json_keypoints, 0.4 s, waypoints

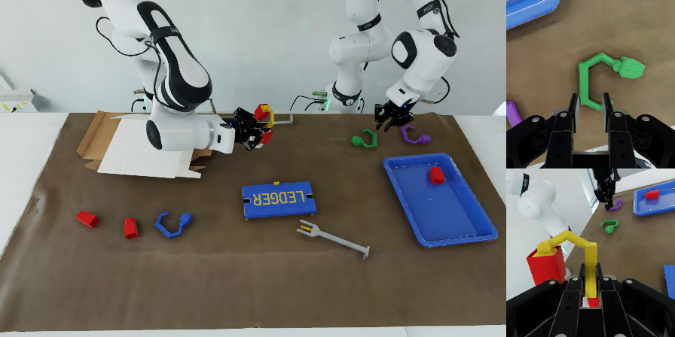R 421 16 213, -45 80 -40, 88 32 -35, 14. L 303 457 89, -6 -11 -99, -24 -96 12, 27. Camera 1041 -46 876, -58 3 -82, 2 100 2
{"right": {"points": [474.8, -79.4, 260.6, 405.7, 10.9, 218.7, 435.6, 21.9, 206.7]}, "left": {"points": [309.6, 469.6, 208.4, 297.0, 434.1, 92.0, 308.6, 479.7, 86.5]}}

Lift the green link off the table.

{"right": {"points": [508.8, -55.0, 224.5, 423.7, 25.1, 195.7, 439.1, 37.9, 192.9]}, "left": {"points": [307.1, 477.9, 205.5, 291.4, 444.1, 88.9, 303.0, 490.4, 83.8]}}
